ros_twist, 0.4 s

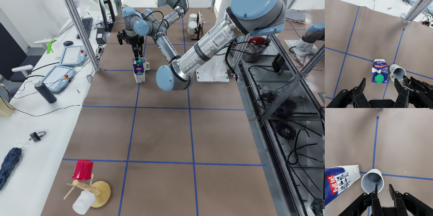R 592 -63 130, 0 0 -100, 9 -100 0, 38. L 601 104 240, 0 0 -100, 26 -96 0, 87. Camera 382 1106 1008, 2 -58 -82, -100 -2 -1

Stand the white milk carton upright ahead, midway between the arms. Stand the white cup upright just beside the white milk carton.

right_twist: {linear: {x: -0.016, y: -0.044, z: 0.046}, angular: {x: 0.00, y: 0.00, z: 0.00}}
right_gripper: {position: 0.038}
left_twist: {linear: {x: -0.014, y: 0.046, z: 0.047}, angular: {x: 0.00, y: 0.00, z: 0.00}}
left_gripper: {position: 0.088}
